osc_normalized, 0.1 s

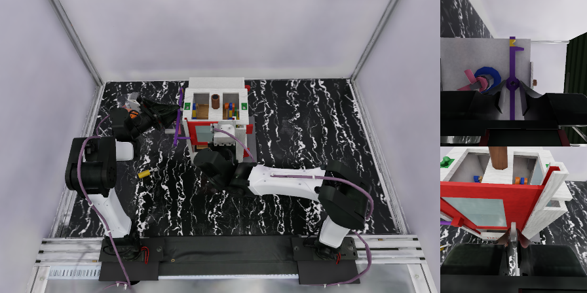R 297 9 183, 97 -2 -25, -1 -100 5, 10. L 427 176 196, 69 -72 1, 0 1 100, 30. Camera -183 11 959, 52 1 -86, 0 -100 -1

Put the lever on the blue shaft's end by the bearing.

[0.000, 0.000, 0.000, 0.000, 0.000, 0.000, 1.00, 0.000, -0.011, 0.001, 0.000, 0.000, 0.000, 1.00]
